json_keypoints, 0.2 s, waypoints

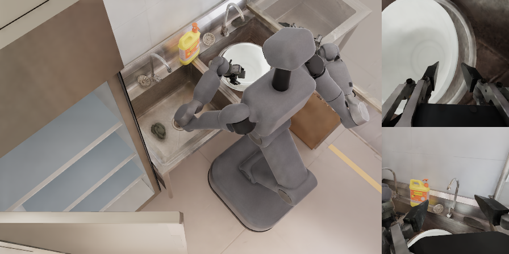R 304 -338 287, 94 35 -1, 34 -91 23, 87. L 319 -159 -50, -15 -53 -83, -65 69 -33, 43. Camera -335 768 1673, 32 -26 -91, -63 -77 0
{"right": {"points": [191.3, -380.3, 288.4, 285.4, -289.5, 275.0, 322.1, -387.2, 299.2]}, "left": {"points": [336.3, -95.2, 50.1, 298.5, -137.7, -60.1, 338.9, -180.8, -39.6]}}

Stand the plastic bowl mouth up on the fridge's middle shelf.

{"right": {"points": [191.1, -381.1, 288.6, 284.9, -289.8, 274.9, 322.1, -388.4, 299.6]}, "left": {"points": [329.4, -107.0, 26.6, 290.4, -149.3, -83.4, 331.5, -193.2, -62.7]}}
